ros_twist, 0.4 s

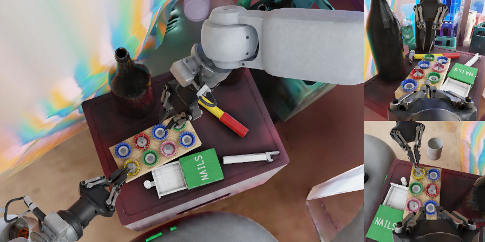R 389 -79 443, -13 48 -87, 97 26 0, 16. L 335 22 408, 44 -78 -44, -87 -49 1, 4. Camera 136 -25 1389, 25 -10 -96, -36 -93 0

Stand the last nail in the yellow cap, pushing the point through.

right_twist: {linear: {x: 0.000, y: 0.000, z: 0.000}, angular: {x: 0.00, y: 0.00, z: 0.00}}
right_gripper: {position: 0.014}
left_twist: {linear: {x: -0.002, y: 0.000, z: -0.002}, angular: {x: 0.00, y: 0.00, z: 0.00}}
left_gripper: {position: 0.000}
